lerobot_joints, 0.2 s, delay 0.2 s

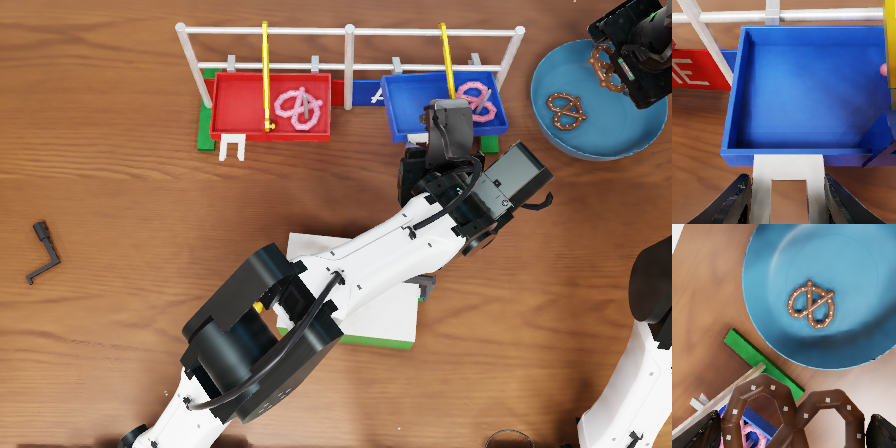R joints -6 122 127 -75 -4 49, 480 -301 213, 35 2 -94, -78 -55 -30, 66. L joints -53 125 96 -34 -48 -46, 409 -73 124, 79 21 -58, 16 -98 -14, 32. Camera 28 32 901, 33 1 -94, 1 -100 -1
{"right_j1.pos": -5.8, "right_j2.pos": 121.8, "right_j3.pos": 127.1, "right_j4.pos": -74.9, "right_j5.pos": -3.9, "right_j6.pos": 49.1, "right_grip.pos": 73, "left_j1.pos": -53.0, "left_j2.pos": 124.8, "left_j3.pos": 95.8, "left_j4.pos": -33.6, "left_j5.pos": -48.4, "left_j6.pos": -45.9, "left_grip.pos": 36}

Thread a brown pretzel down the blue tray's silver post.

{"right_j1.pos": -5.8, "right_j2.pos": 121.8, "right_j3.pos": 127.1, "right_j4.pos": -74.9, "right_j5.pos": -3.9, "right_j6.pos": 49.1, "right_grip.pos": 70, "left_j1.pos": -49.1, "left_j2.pos": 116.5, "left_j3.pos": 88.3, "left_j4.pos": -30.1, "left_j5.pos": -38.1, "left_j6.pos": -33.7, "left_grip.pos": 0}
